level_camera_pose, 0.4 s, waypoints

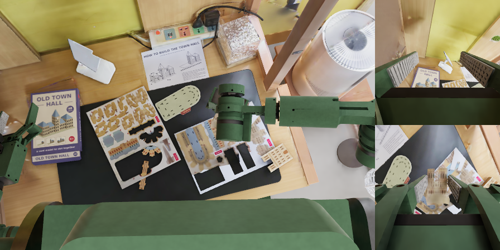R 116 1049 318, 7 99 15, 92 0 -39, 45. L -439 896 282, -2 36 93, 94 -31 14, 85. Camera 1160, 0 97 26, 100 0 0
R529762330507599515592500461045 L390724320498536593594469514085

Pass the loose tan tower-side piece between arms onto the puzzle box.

R527758327512598514575501434035
